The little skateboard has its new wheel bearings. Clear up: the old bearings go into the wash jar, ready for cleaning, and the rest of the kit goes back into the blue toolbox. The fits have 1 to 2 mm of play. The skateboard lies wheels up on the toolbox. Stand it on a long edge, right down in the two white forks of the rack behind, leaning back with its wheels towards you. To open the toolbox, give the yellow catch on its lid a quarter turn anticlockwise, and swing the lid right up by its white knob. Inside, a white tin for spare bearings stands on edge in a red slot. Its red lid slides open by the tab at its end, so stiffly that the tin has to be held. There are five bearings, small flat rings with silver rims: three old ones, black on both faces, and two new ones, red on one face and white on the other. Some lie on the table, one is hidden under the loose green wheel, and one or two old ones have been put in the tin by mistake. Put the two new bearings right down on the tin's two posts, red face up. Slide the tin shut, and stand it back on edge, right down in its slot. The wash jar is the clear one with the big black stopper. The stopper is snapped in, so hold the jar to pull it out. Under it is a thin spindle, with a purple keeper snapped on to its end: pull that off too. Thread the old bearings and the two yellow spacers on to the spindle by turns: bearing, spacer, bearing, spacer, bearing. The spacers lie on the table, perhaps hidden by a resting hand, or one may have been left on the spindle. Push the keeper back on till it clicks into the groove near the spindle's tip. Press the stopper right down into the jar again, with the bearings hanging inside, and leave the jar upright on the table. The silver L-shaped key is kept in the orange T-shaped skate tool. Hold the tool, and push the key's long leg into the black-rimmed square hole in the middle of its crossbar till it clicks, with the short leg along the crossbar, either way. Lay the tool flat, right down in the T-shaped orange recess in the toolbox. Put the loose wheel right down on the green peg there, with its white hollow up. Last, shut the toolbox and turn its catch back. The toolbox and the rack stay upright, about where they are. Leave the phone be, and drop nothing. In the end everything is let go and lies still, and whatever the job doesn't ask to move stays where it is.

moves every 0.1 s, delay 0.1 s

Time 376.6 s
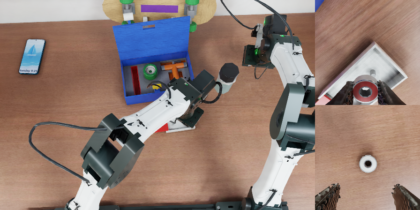C569 R585711375506592538599499487054 L522714322508599511580500440025

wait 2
L502503499
L503506497
L503508496
L501509495
L500509495
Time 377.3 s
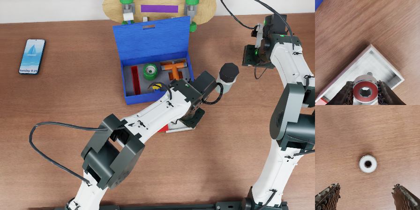C569 R585711375506592538599499487054 L523715322509599512579500439025

L501511495499501501490
L501512494
L500511494
L499510496
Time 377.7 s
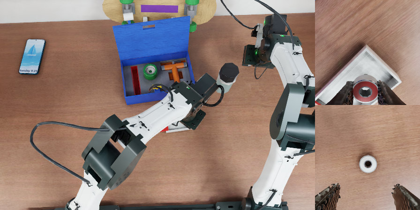C569 R585711375506592538599499487054 L524716321510599512579500439025

L498508497
L498507498
L498507498
L498507498
L498507498
L499507498
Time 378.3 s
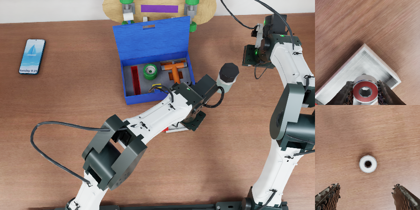C569 R585711375506592538599499487054 L524716321509599512579500439025

L499506498
L499506499
L499505499
L499505499
L499504500
L499503500
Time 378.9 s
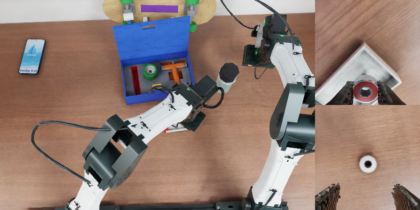C569 R585711375506592538599499487054 L524717320509599511579500439025

hold
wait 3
L500501501
L499502501499500500490
L499502501
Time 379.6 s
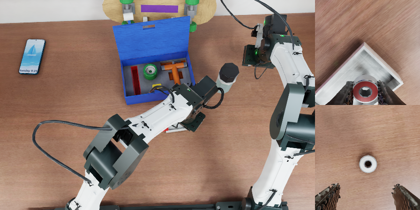C569 R585711375506592538599499487054 L524718320508599511579500439025

hold
L500499502
L500498502
L500498502
L501498501
L502498501
L502498501
L502498501
L502497502
L502497502
L502498502
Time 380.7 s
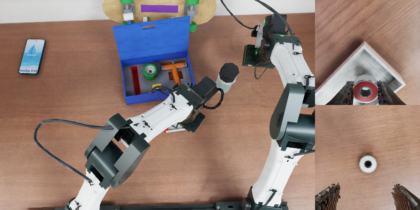C569 R585711375506592538599499487054 L523719320507599510579500439025

L501498501
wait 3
L500502500
L499504500499500501490
L498506499
L498508499499500502490
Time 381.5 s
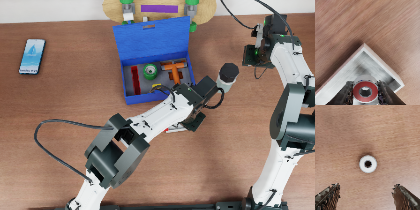C569 R585711375506592538599499487054 L524719320507599510579500439025

L497509499
L497510499498500502490
L497508499
L498506499
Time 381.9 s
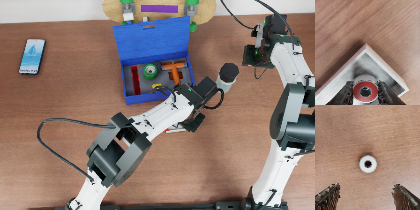C569 R585711375506592538599499487054 L523721320506599508579501438025

L498503500
L498501500
L498501500
L499502500
L499502500
L498501500
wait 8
L500501499500500501514
L500501499500500500509
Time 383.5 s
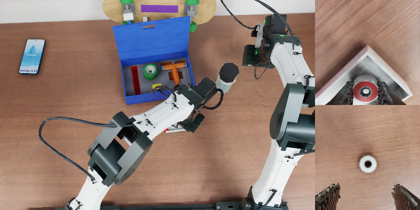C569 R585711375506592538599499487054 L523722320505600508579501439026

L500501499500500500507
hold
hold
hold
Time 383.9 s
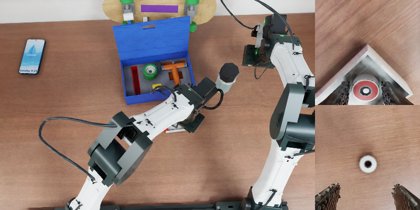C569 R585711375506592538599499487054 L523722320505600508579501439034

hold
R501507502 L504496504502500499500
R501514504 L509490509503500497500
R501520506 L509482508503500497500
R501521506 L509475508503500497500
R501515503 L507477506503500498500
R501512504 L506476505503500498500
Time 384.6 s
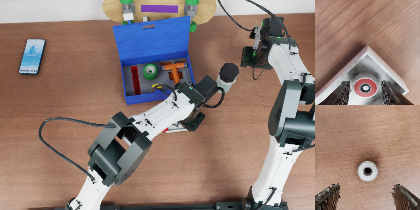C569 R585718376505593537599499487054 L523719321505600508579501438034

R501509506 L505475504502500498500
R501510506 L506473505503500497500
R501508505 L508474506504500496500
R501506506 L507477506504500496500
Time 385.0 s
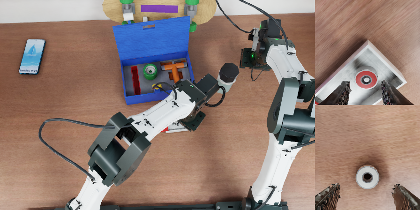C569 R585721377505593537599499487054 L523718320503600506579501438034

R501505507 L508478506504500496500
R501506508 L508478506504500496500
R501507507 L508478506504500496500
R501505505 L508479506504500496500
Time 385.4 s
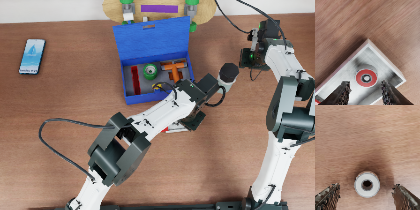C569 R585723379505593537599499487054 L523717320504600506579501438034

R501502504 L507481505504500496500
R501500503 L505486503503500497500
R501499503 L502492502
R501500503 L501498500
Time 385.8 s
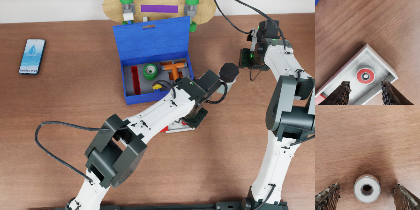C569 R585724379505593537599499487054 L524712322507599510579500438034

R501500503
R501500502
hold
hold
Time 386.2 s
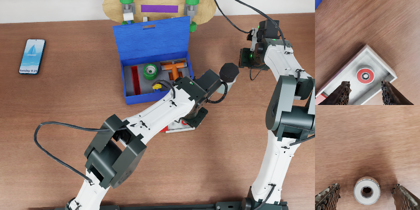C569 R586723380506592538599499487054 L524712322507599510579500438034

hold
R500500500500500501460
R500500500500500501460
R500500500500500501467
R500500500500500500476
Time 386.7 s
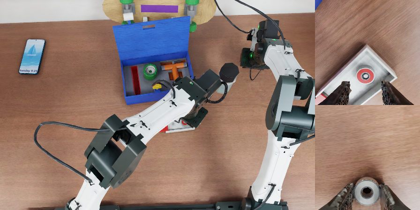C569 R586723380506592538599499487025 L524712322507599510579500438034

R501500500500500500476
R501500500500500500476
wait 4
R501493506502500500490 L498486500503500497500
R501487511505500499490 L498471499506500493500
R501487510504500499490 L497471498505501493500
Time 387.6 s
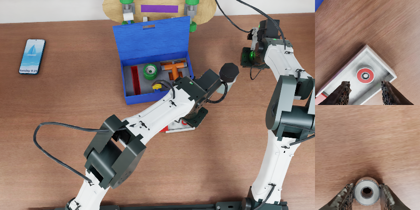C569 R586723381506592539599499487025 L525710322509599511579500438034

R495469505504501502490 L496470497508501490500
R488450503504501505490 L493475496510502488500
R471438503509503511490 L489475493511502486500
R456426508515504517490 L489470493512503485500
